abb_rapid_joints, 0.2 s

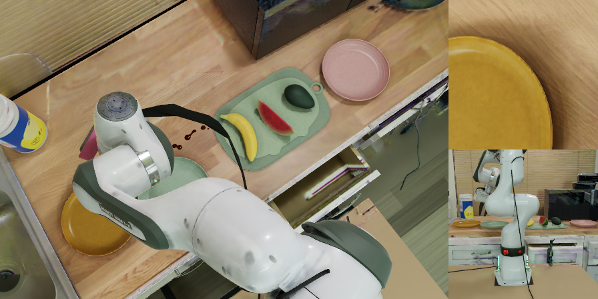R joints 5 5 10 -123 21 129 11, 526 201 76, -4 32 -95, 60 -75 -28, 35. Camera 244 83 991, 21 -15 -97, -57 -82 0
MoveAbsJ [5.0,4.9,10.1,-122.6,20.6,129.4,10.8], vmax, fine, tool0;
g_MoveTo 35.2;

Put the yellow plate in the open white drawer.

MoveAbsJ [5.2,6.9,10.3,-120.4,20.1,129.1,10.6], vmax, fine, tool0;
g_MoveTo 34.1;
